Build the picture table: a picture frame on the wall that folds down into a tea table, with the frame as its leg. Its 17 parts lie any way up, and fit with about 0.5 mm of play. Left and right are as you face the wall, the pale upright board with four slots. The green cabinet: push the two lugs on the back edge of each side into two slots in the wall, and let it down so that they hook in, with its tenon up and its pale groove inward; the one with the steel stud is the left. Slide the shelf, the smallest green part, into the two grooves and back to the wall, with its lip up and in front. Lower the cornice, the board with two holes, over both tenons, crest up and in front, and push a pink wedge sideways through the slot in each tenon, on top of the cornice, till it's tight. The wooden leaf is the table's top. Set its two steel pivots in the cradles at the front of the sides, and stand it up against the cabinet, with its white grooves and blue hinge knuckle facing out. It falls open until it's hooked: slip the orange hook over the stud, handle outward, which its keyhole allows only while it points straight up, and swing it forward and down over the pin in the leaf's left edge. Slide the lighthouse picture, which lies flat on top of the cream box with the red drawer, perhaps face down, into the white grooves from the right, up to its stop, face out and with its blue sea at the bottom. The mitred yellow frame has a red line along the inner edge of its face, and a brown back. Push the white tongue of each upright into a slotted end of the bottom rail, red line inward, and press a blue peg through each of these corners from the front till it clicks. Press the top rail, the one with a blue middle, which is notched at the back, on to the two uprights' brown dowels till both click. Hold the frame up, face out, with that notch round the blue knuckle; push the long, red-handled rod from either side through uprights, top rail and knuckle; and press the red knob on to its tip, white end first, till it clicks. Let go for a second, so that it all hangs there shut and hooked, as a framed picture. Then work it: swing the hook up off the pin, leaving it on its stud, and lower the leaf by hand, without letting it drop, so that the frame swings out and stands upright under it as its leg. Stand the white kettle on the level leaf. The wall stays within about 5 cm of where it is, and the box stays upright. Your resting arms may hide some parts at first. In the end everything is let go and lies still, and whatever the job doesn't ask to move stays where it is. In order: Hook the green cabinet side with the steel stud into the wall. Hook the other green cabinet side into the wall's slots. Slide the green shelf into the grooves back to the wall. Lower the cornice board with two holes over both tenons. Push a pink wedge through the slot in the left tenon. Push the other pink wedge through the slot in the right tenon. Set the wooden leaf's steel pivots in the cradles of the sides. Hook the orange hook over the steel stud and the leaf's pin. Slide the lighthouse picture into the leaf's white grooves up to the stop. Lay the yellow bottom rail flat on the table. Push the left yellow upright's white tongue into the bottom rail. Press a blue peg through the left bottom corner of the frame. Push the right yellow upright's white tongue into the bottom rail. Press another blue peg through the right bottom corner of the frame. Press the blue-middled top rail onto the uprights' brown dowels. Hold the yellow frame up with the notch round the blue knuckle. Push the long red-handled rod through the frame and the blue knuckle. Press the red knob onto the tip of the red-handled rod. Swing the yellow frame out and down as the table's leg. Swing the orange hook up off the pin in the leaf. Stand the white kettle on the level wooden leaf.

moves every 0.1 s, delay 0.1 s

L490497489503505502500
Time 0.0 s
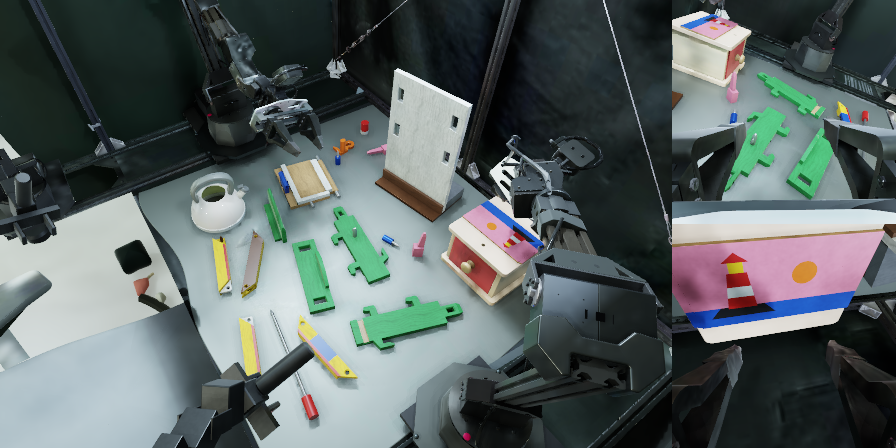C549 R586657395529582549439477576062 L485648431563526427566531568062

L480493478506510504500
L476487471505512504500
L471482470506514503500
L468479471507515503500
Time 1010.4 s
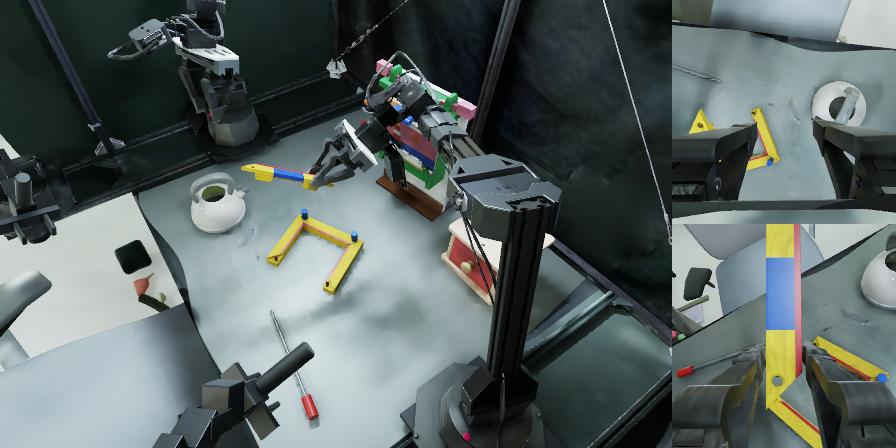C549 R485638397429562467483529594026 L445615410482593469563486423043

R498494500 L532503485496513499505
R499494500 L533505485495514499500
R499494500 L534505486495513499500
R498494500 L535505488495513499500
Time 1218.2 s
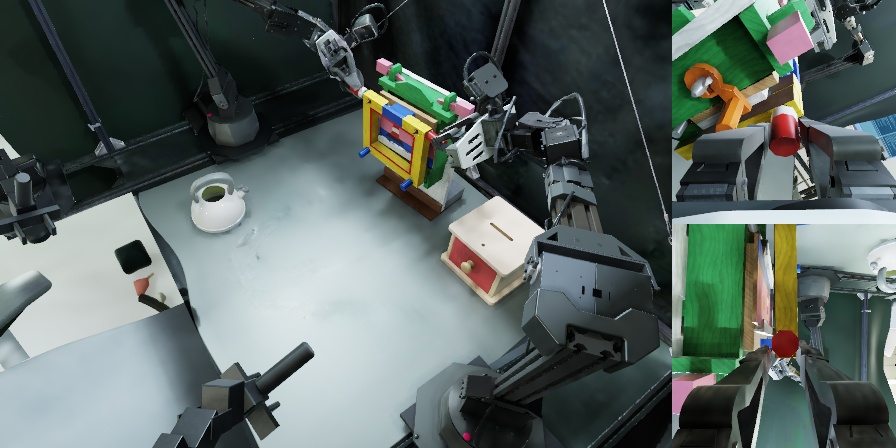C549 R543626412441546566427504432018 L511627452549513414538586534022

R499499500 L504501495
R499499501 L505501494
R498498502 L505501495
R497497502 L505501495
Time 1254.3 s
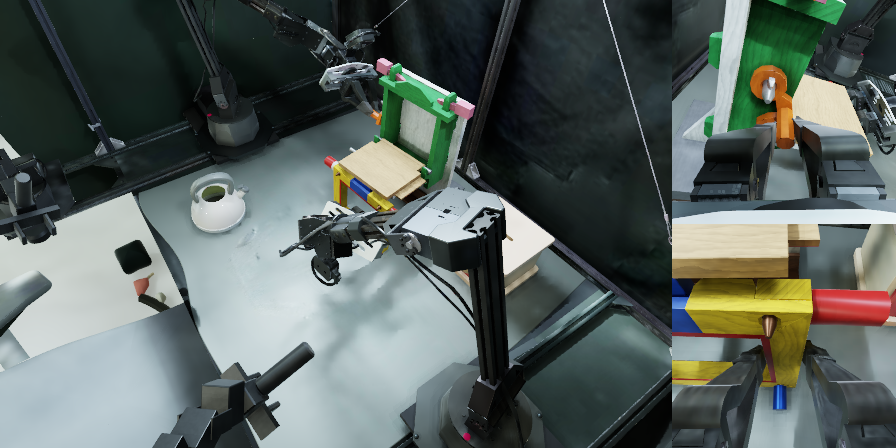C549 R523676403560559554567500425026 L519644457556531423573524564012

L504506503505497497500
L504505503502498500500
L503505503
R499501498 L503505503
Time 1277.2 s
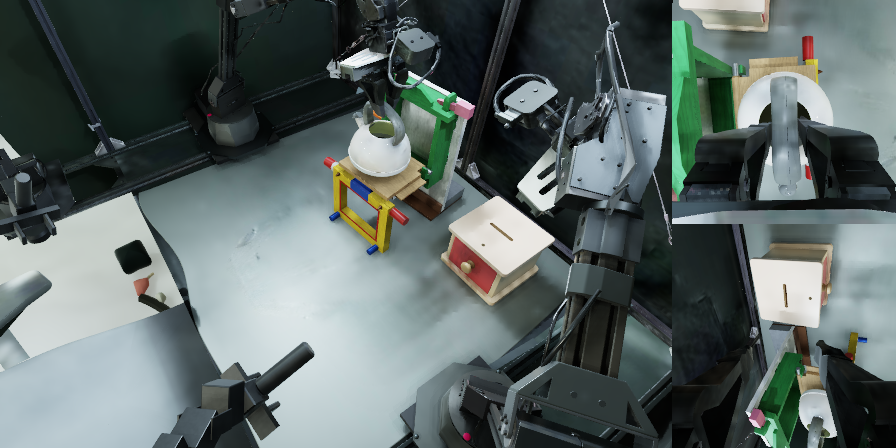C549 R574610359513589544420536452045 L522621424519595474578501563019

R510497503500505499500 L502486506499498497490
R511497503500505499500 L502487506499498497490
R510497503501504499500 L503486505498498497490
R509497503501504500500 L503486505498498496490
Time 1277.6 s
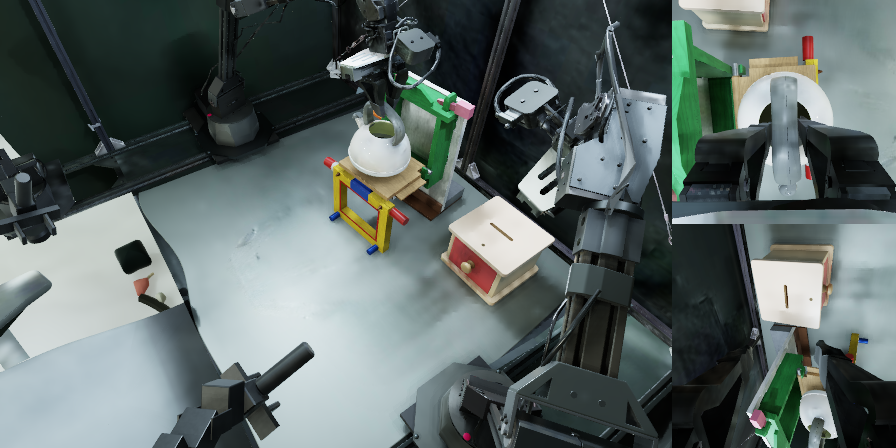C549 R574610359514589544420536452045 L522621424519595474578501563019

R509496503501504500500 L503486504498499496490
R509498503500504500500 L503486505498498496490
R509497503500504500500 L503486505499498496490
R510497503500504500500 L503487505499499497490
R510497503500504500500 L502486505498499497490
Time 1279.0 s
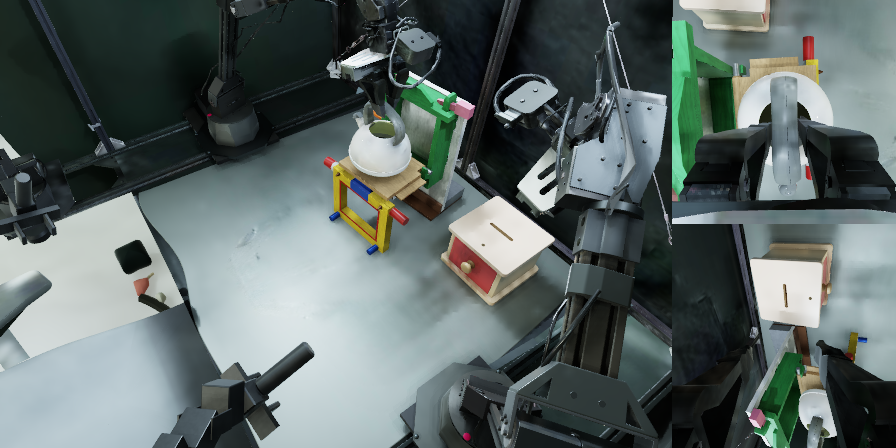C549 R574610359513589544420536452045 L522621424519595474578501563019

R510497503500504500500 L503487505499499496490
R510498503500504500500 L503487504498499496490
R510497503500504500500 L503486504498498496490
R510497503500504499500 L502486504498499497490
R510497503500504499500 L502486504498499497490
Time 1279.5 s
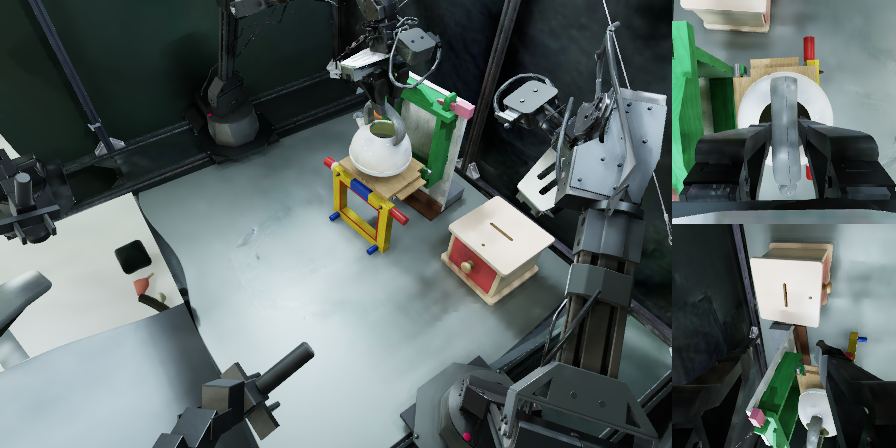C549 R574610359513589544420536452045 L522621424519595474578501563019

R510497503500504500500 L503487505499499496490
R510497504501504500500 L503487505499498496490
R510497503501505500500 L503486504498498496490
R510497503500505499500 L503486505498498496490
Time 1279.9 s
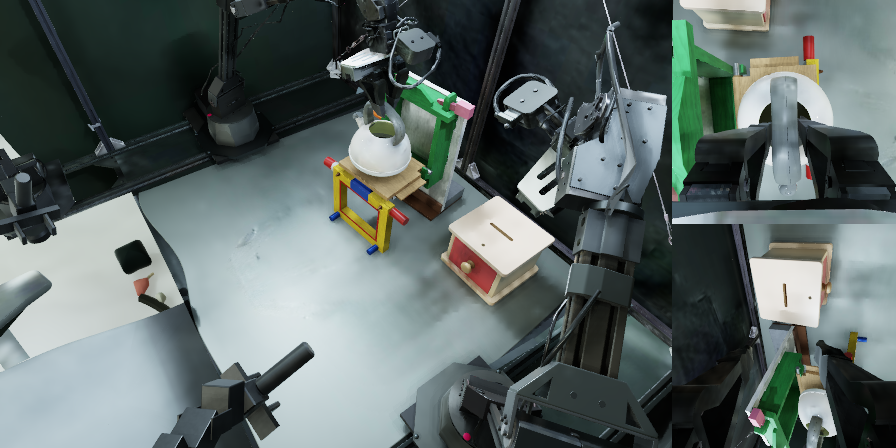C549 R574610359513589544420536452045 L522621425519595475578501563019

R510497503500504499500 L503486505498499496490
R510497503500504500500 L502486505498499497490
R509497503500504500500 L502486505499499497490
R510497503500504500500 L502487505499498497490
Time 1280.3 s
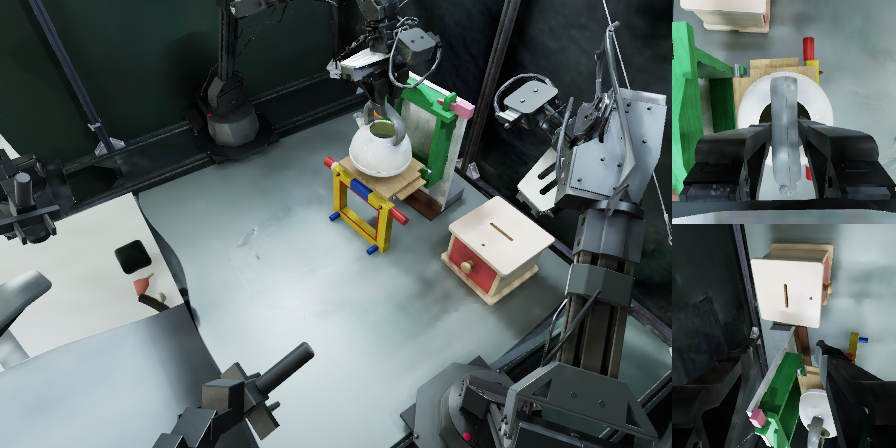C549 R574610359513589544420536452045 L522621425519595474578501563019

R510497504501504500500 L503487505498498496490
R510497503501504500500 L503487504498499496490
R510497504500504499500 L503487504498499496490
R511497503500505499500 L502486505499499497490
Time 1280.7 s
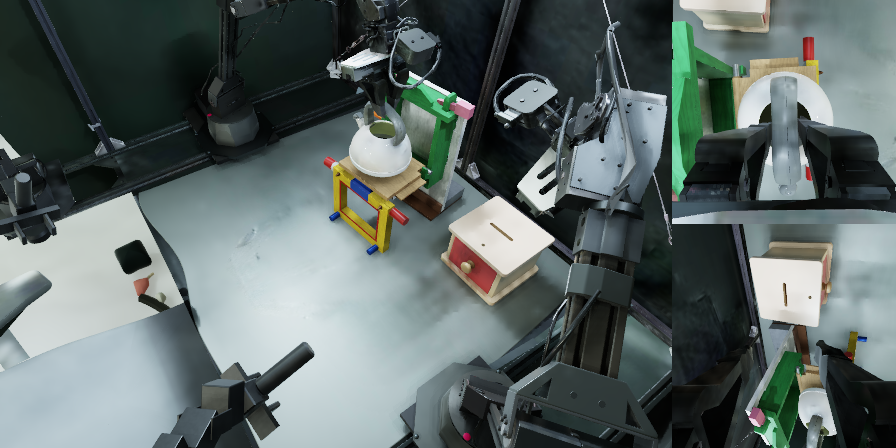C549 R574610359513589544420536452045 L522621424519595474578501563019

R510497503500505499500 L502487505499499497490
R510497504501504500500 L503486505499498496490
R509497504500504500500 L504487504498498496490
R509497503500504500500 L503487504498499496490
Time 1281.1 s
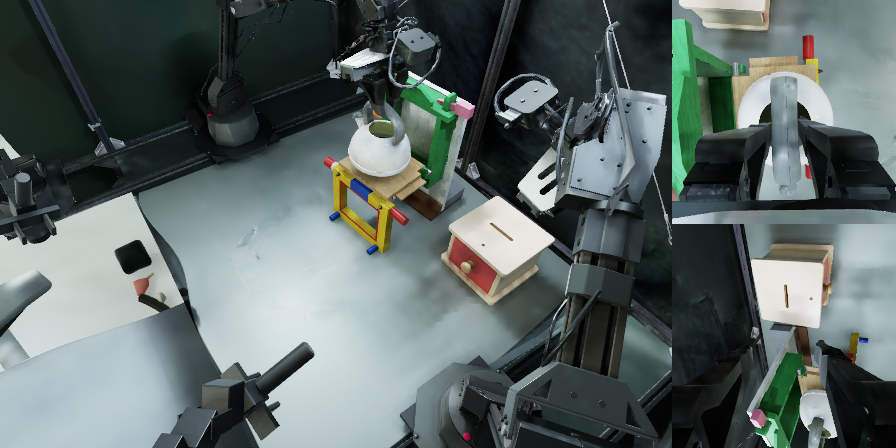C549 R574610359513589544420536452045 L522621425519595475578501563019

R510497503500504500500 L502487504498499497490
R510497503500504500500 L502486505499499496490
R510497503500504500500 L502486505499498497490
R510497503501504499500 L502487505498498497490
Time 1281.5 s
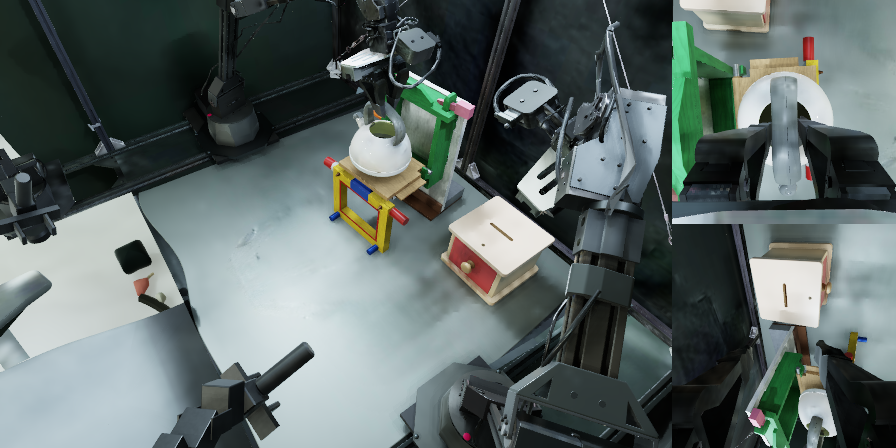C549 R574610359513589544420536452045 L522621425519595474578501563019

R510497503501505499500 L502486504498499496490
R511497503500505499500 L503487504498499496490
R510498503500504500500 L503487505499499496490
R509497503500504500500 L502487505499498497490
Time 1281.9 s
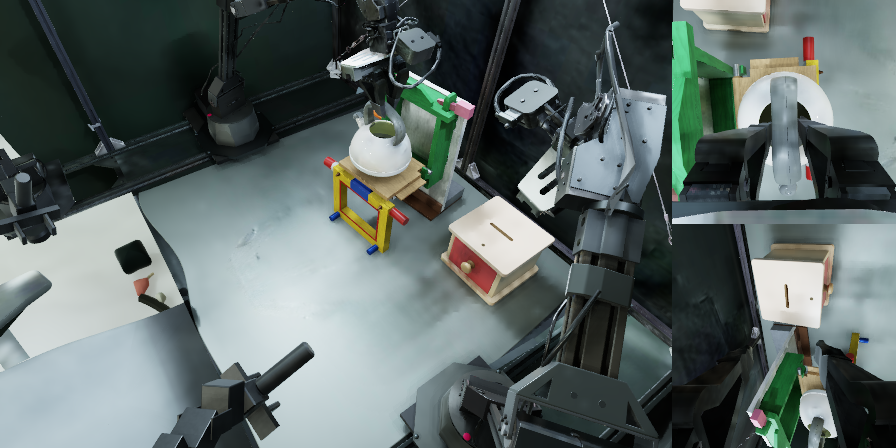C549 R574610359514589544420536452045 L522621424519595474578501563019

R509497503500504500500 L502486505498498497490
R509497503500504500500 L502486504498499496490
R510497504500504500500 L502486504498499496490
R510497504500504500500 L502487505498499497490
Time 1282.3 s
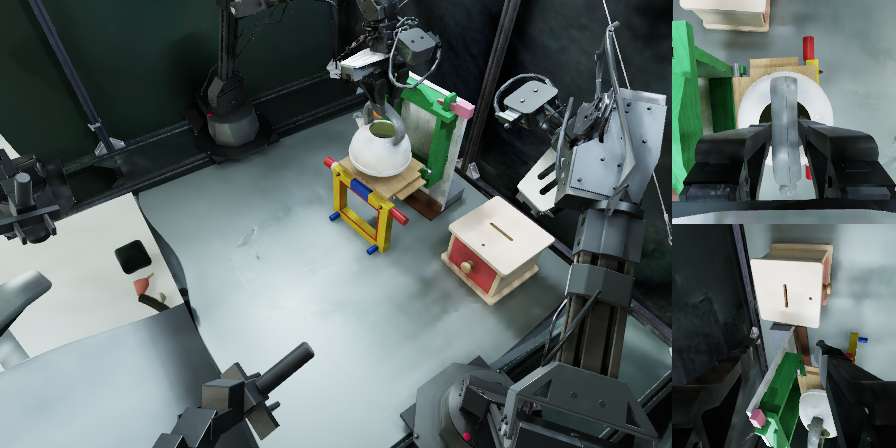C549 R574610359513589544420536452045 L522621424519595474578501563019

R511497503501504499500 L502486505499499496490
R510497503501504499500 L502486505499499496490
R510497503501504499500 L502487505499498497490
R510496503500504500500 L502487506499498497490
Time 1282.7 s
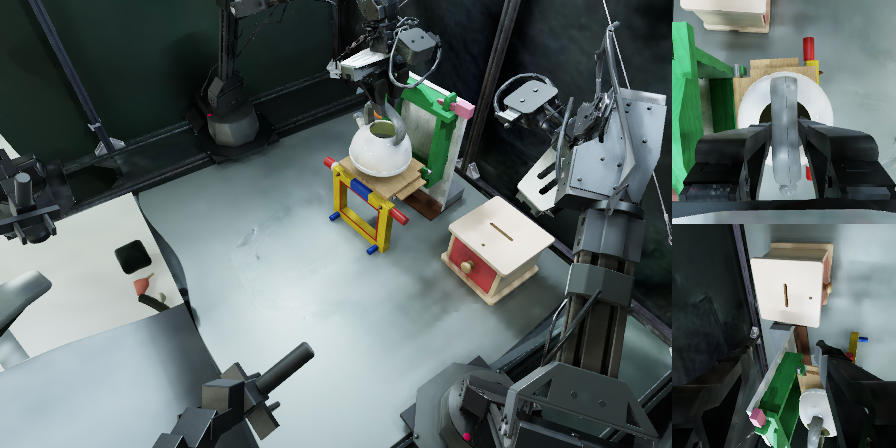C549 R574610359513589545420536452045 L522621424519595474578501563019

R510498503500504500500 L502487504498499497490
R510497503500504500500 L502487504498499496490
R510497503500504499500 L502486504498499496490
R510497503500504499500 L502486505499498497490
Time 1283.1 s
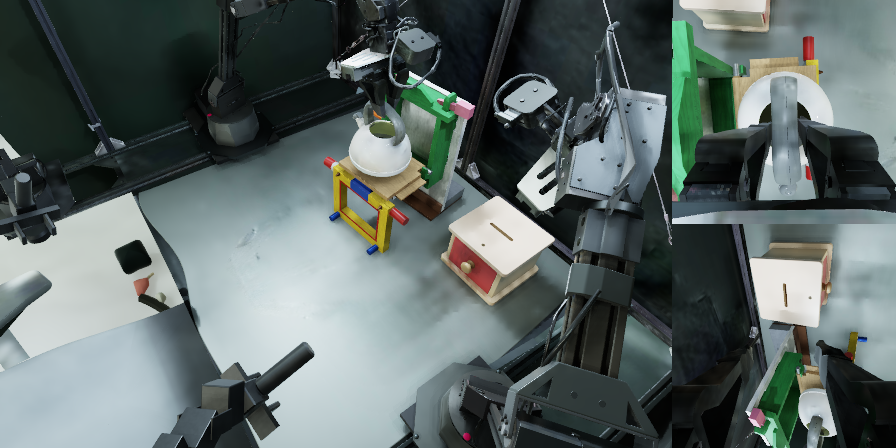C549 R574610359513589544420536452045 L522621424519595474578501563019

R510497503500504500500 L502486505499498497490
R510497503501504500500 L502486505498499496490
R510497503501504500500 L503486504498499496490
R510497503500504499500 L503487504498499496490
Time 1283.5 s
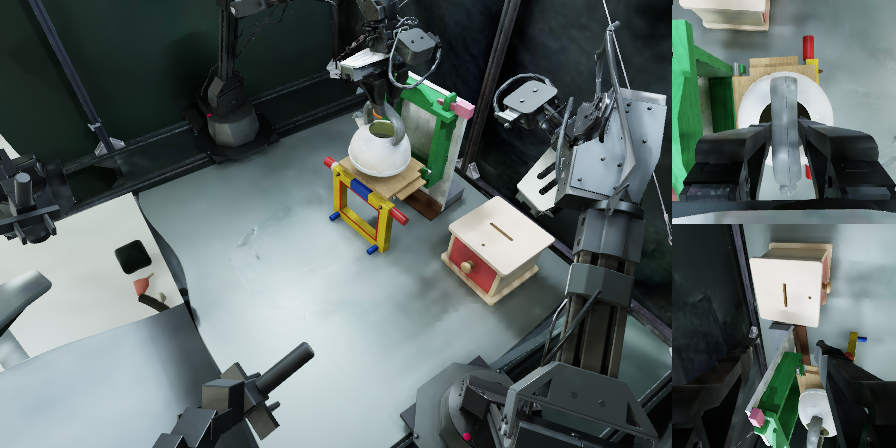C549 R574610359513589544420536452045 L522621424519595474578501563019

R510497503500505499500 L502486505498498496490
R510497503500505499500 L503486505499498496490
R509497503501504500500 L502486505499499496490
R509497503501504500500 L502486505499499496490
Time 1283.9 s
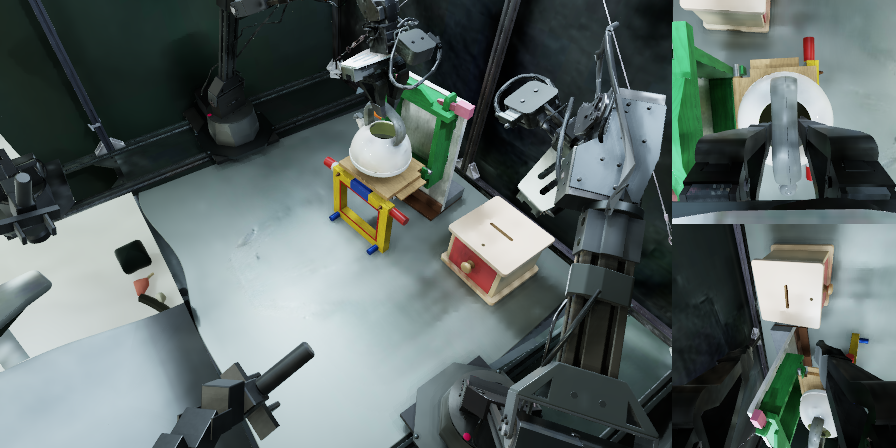C549 R574610359514589544420536452045 L522621425519595475578501563019

R510497503500504500500 L502485505498499497490
R510497503500504500500 L502485505498499497490
R510497503500504500500 L502485505498498496490
R510497503500504500500 L504484504498498496490
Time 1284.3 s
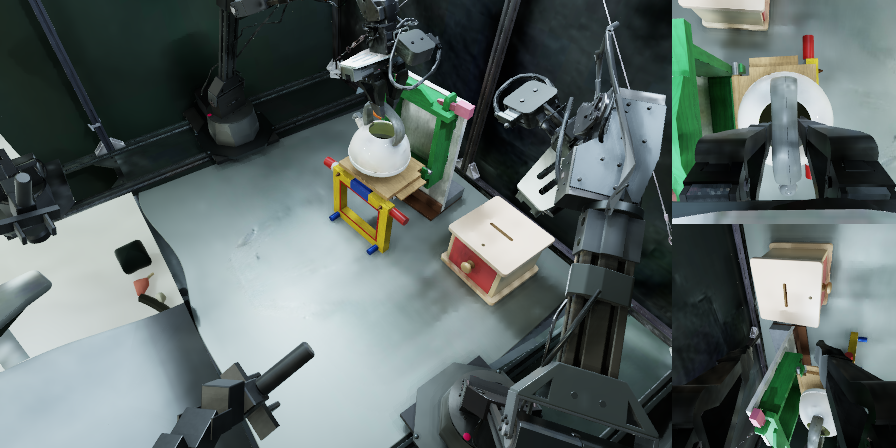C549 R574610359513589544420536452045 L522621425519595475578502563019

R510497503501504499500 L503485504498499496490
R510497503500504499500 L503486504498499496490
R510497503500504499500 L502486504498499496490
R510497503500504500500 L503486505498498496490
R509497503501504500500 L502486504499499496490
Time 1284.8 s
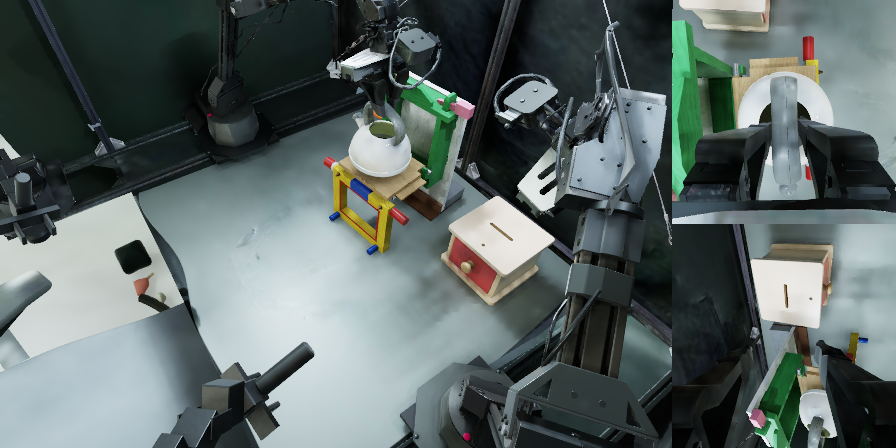C549 R574610359513589544420536452045 L522621424519595474578501563019

R510497503501504500500 L502487505499499496490
R510497503500504500500 L502486505498499496490
R510497503500504499500 L502486505498499497490
R510497503500504499500 L502486505499499497490
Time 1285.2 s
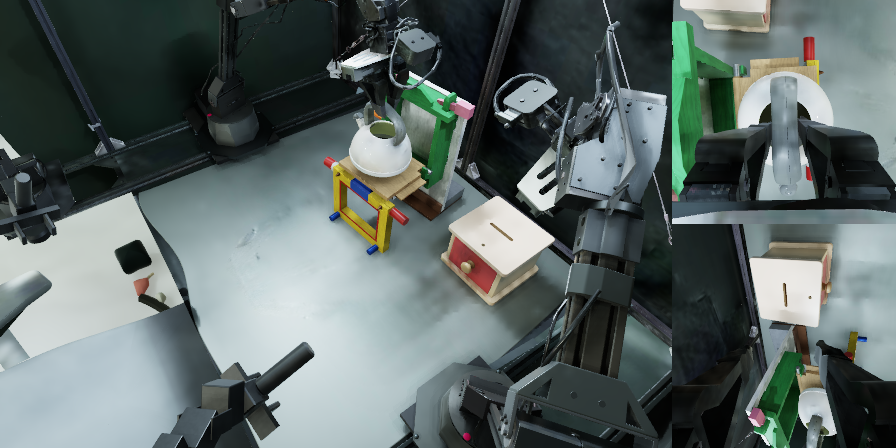C549 R574610359513589544420536452045 L522621424519595474578501563019

R510497503500504499500 L502486505499498497490
R510497503501504500500 L502485504498499496490
R509497503501504500500 L503486504498499496490
R510497503500504500500 L503486505498499496490
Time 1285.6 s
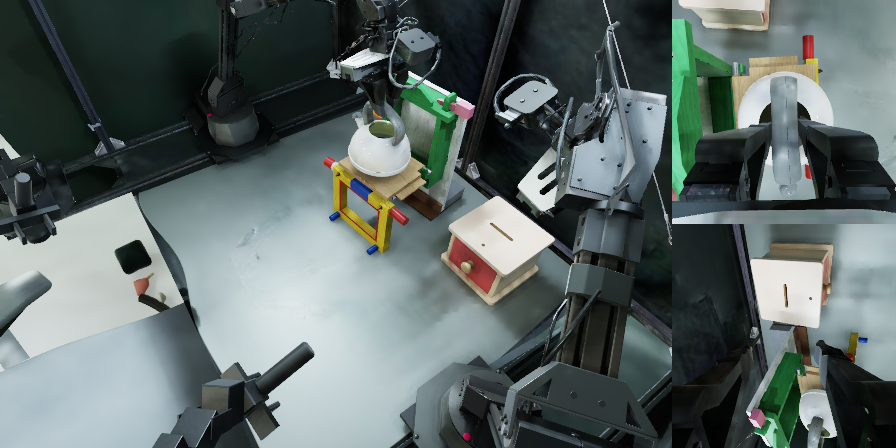C549 R574610359513589544420536452045 L522621424519595474578502563019

R510497503500504500500 L503487505498498496490
R510497503500504500500 L503486504498498496490
R510498503500505499500 L502486505499499496490
R511497503500505499500 L502485505499499496490
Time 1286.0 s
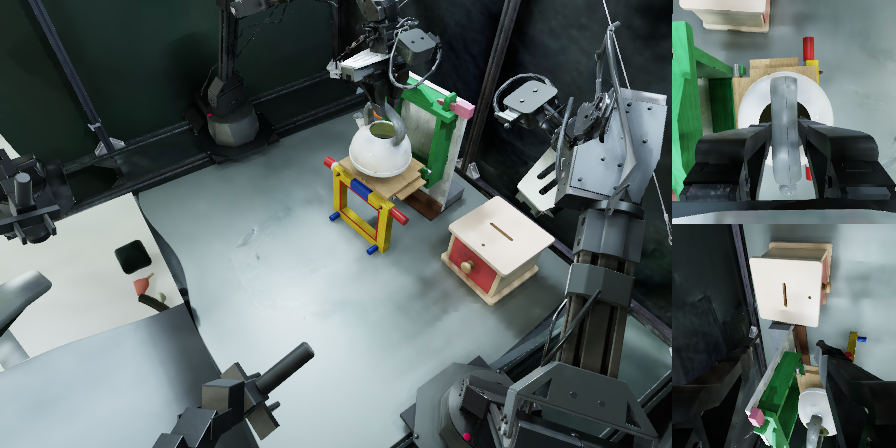C549 R574610359513589544420536452045 L522621424519595474578501563019

R511497503500504499500 L502486505498499497490
R509497503500504500500 L503486505498498497490
R509497504501504500500 L503486505498498496490
R510497503501504500500 L503486505498498496490
R510497504501504500500 L503485505499499496490
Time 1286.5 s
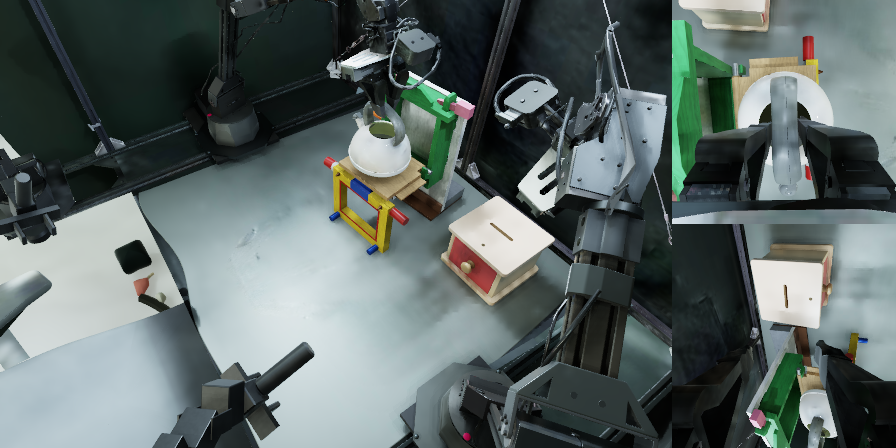C549 R574610359513589544420536452045 L522621424519595474578502563019

R510497503500504500500 L502485505499499496490
R510497503500504500500 L502491505498498496490
R510497503500504499500 L503496505497498496490
R510497503501505499500 L502499506496498495490
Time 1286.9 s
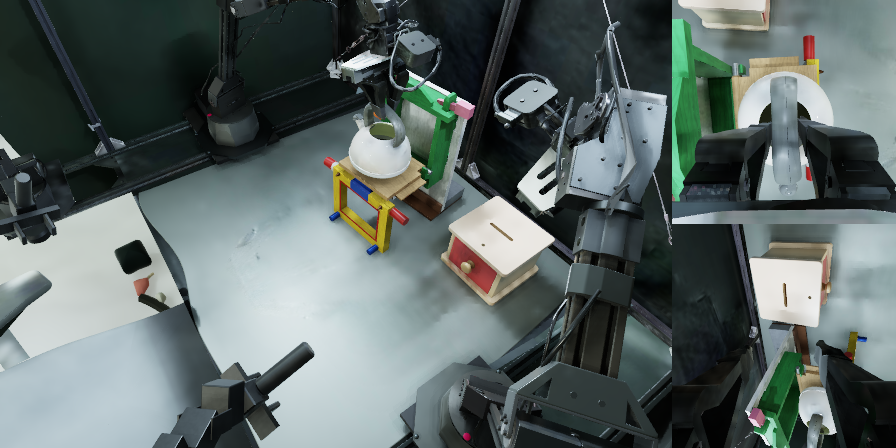C549 R574610359513589544420536452045 L522624424519595475577502563019

R511497503500505499500 L502496506496497495490
R510497503500504500500 L503495507496497494490
R509497503501504500500 L502494507496497495490
R509497503500504500500 L503492507497498495490
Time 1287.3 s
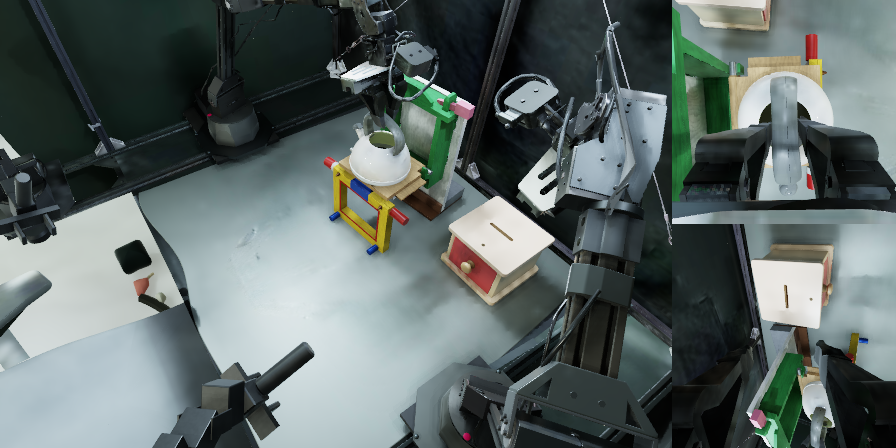C549 R574610359513589544420536452045 L522627425521594472577502564019

R510497503500504500500 L504494506498498496490
R510497503500504500500 L504496506498498497490
R510497504500504500500 L504498506499498497490
R510497503501504499500 L504499506
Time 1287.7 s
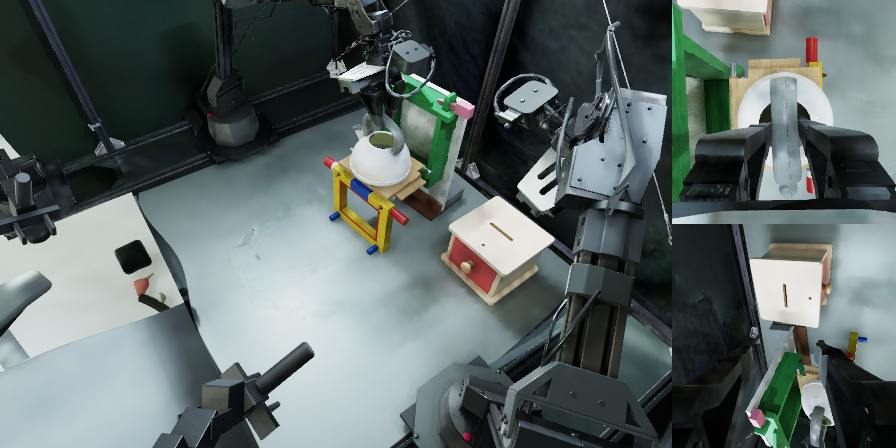C549 R574610359513589544420536452045 L522627425523593470576502565019

R510497503501504499500 L504501506
R510497503501504499500 L504503506
R510497503500504500500 L504503506
R510498503500504500500 L504501507
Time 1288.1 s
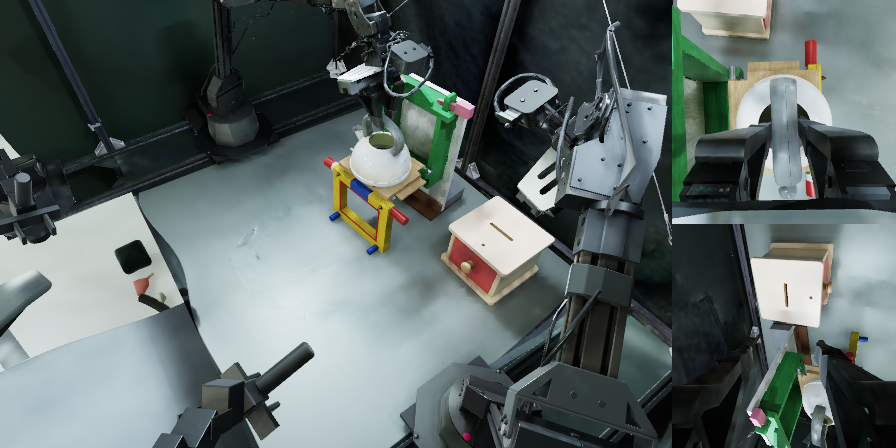C549 R574610359513589545420536452045 L522628424524592469576502565019

R510497503500504500500 L505501507
R510497503500504499500 L505501507
R511497503500505499500 L505501507
R510497503500505499500 L504502508
R509497503500504500500 L504502508
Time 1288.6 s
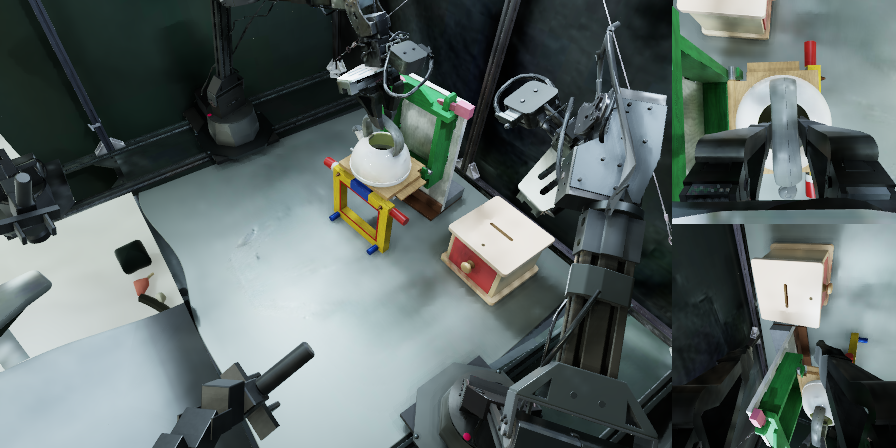C549 R574610359514589544420536452045 L522628424524592469576502565019

R509497504500504500500 L505501508
R509497504500504500500 L505501507
R510497504501504500500 L505500507
R509497503501504500500 L505501507
R510497503500504500500 L504501508
R510497503500504500500 L504501508
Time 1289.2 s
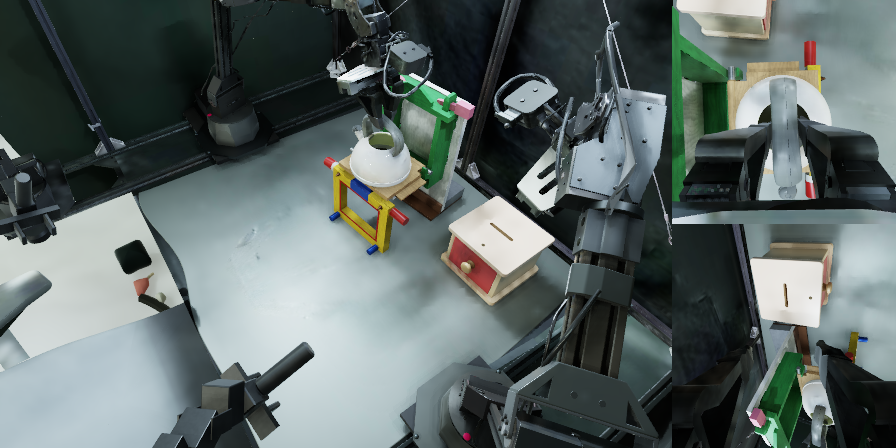C549 R574610359513589544420536452045 L522628424524592469576502565019

R510497503500504500500 L504501507
R510497503500504499500 L505501508
R510497503501505499500 L505501508
R510497503501504499500 L504502508
R510497503501504500500 L505501507
R510498503500504500500 L505501508
R510498503500504500500 L504501508
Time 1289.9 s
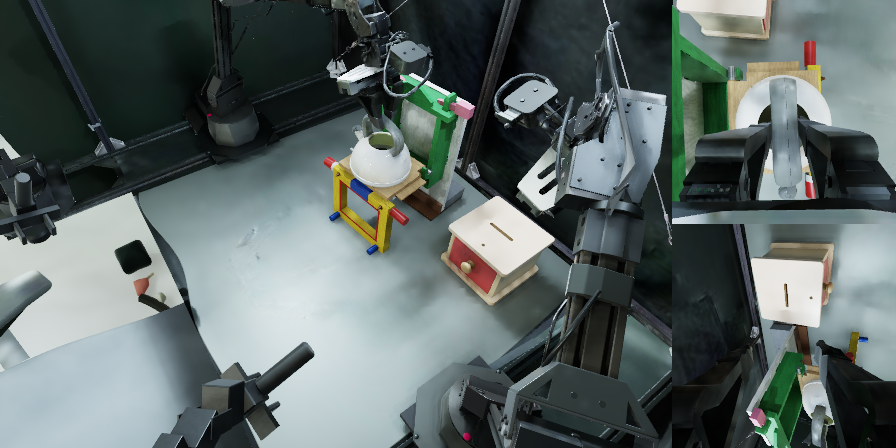C549 R574610359513589545420536452045 L522628424524592469576502565019

R510498503500504500500 L504501508
R510497502500505500500 L505502508
R510497502500505500500 L504502507
R511497502500504499500 L503503506501499500490
R510498503500504499500 L503504504
R510497503500504499500 L503503504500500499490
R511497503500505499500 L503502504
R510497503500504500500 L504503505
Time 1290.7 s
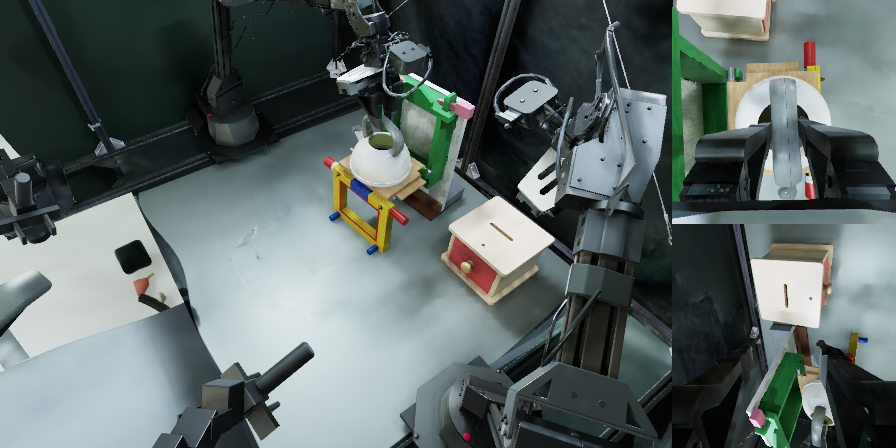C549 R574610359514589544420536452045 L521628424525591468576502564019

R509497503500504500500 L503503505501500500531
R509497503500504500500 L503503505501500500531
R510498503500504500500 L504501504501499500525
R510497504501504500500 L504494505500499498506
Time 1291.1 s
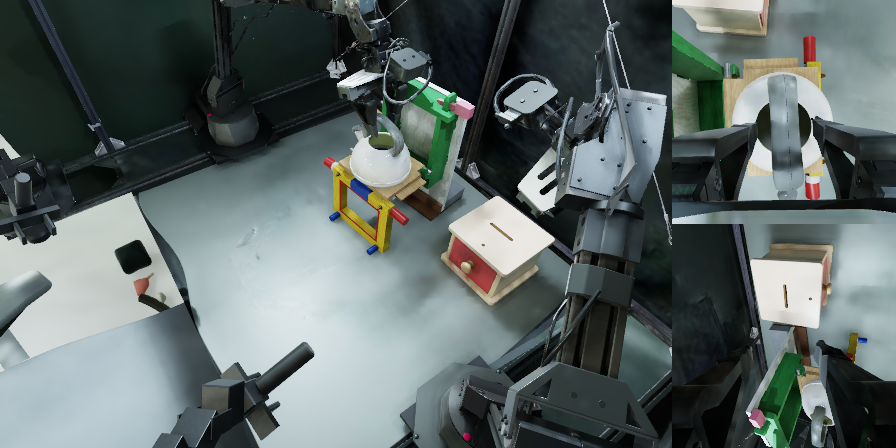C549 R574610359513589544420536452045 L521631424522592469577503564049

R510497504501505500500 L504492505
R511497503500505499500 L504490504
R510497503500504499500 L504490505499499497500
R510497503500504500500 L504490505499499497500
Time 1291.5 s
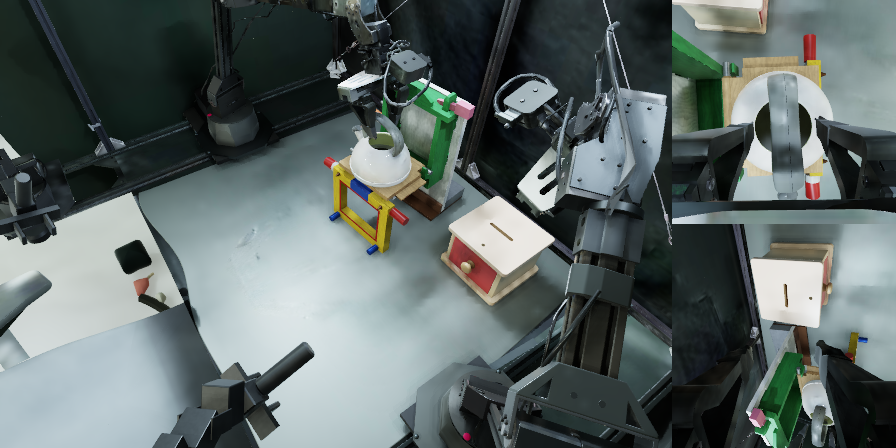C549 R574610359514589544420536452045 L521631424522593470577503564049

R510497503500504500500 L504490504
R510497503500504500500 L504490504499499497500
R510497504501504500500 L504490504
R510497504500505500500 L505489504499499497500
R510497504500505500500 L504490505499499497500
R511497503500504499500 L502482507
R511497503501504499500 L501475510499499497500
